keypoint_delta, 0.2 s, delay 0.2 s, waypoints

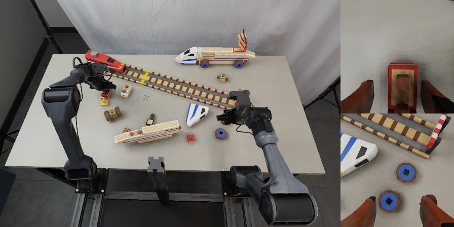R 240 731 413, -4 87 50, 100 0 8, 51. L -354 864 654, 6 96 28, 97 1 -25, 52. Camera 903, -1 86 50, 100 2 0

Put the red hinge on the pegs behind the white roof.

R500500500495501499504502500 L503509498493500500506500497
